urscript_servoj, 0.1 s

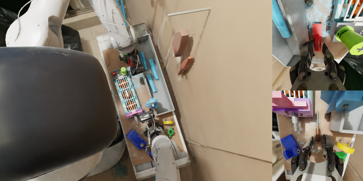R joints -5 -49 -33 -102 -38 -18 22, 293 -61 19, -5 50 -86, 99 11 1, 29. L joints -17 -31 58 -116 41 -9 -34, 276 290 39, 9 -8 -99, -99 -11 -8, 25. Camera 216 -62 1056, 5 18 -98, 97 -25 0
servoj([-0.0868, -0.8595, -0.5804, -1.7769, -0.6630, -0.3156, 0.3815]) # right
rq_move(193) # right
servoj([-0.3022, -0.5453, 1.0183, -2.0240, 0.7210, -0.1645, -0.5897]) # left
rq_move(202) # left

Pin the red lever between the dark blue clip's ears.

servoj([-0.0954, -0.8706, -0.5796, -1.7651, -0.6649, -0.3104, 0.3779]) # right
rq_move(199) # right
servoj([-0.2874, -0.5579, 1.0143, -2.0094, 0.7209, -0.1579, -0.5812]) # left
rq_move(210) # left
